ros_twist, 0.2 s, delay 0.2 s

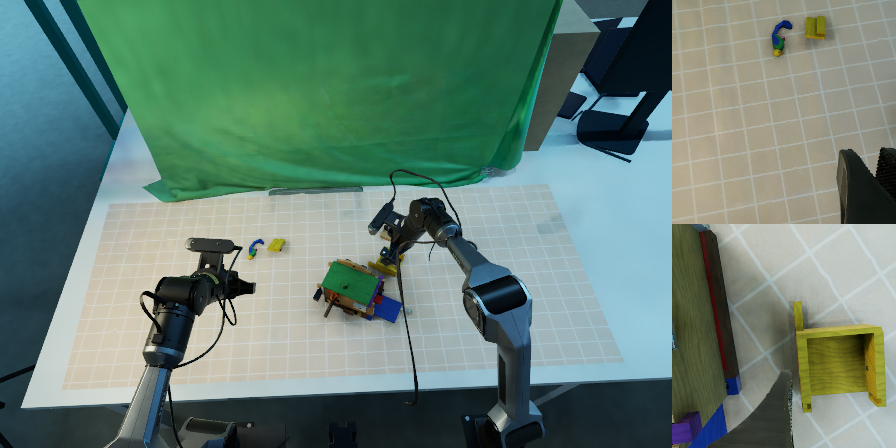R 440 -110 80, 13 24 -96, 83 -55 -2, 78. L 277 260 253, 54 -7 -84, -14 -99 0, 15. Camera -112 33 1027, 56 0 -83, -2 -100 -2

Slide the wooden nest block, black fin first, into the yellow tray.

right_twist: {linear: {x: 0.009, y: -0.013, z: 0.031}, angular: {x: 0.24, y: 0.19, z: -0.62}}
right_gripper: {position: 0.078}
left_twist: {linear: {x: 0.000, y: 0.000, z: 0.000}, angular: {x: 0.00, y: 0.00, z: 0.00}}
left_gripper: {position: 0.015}
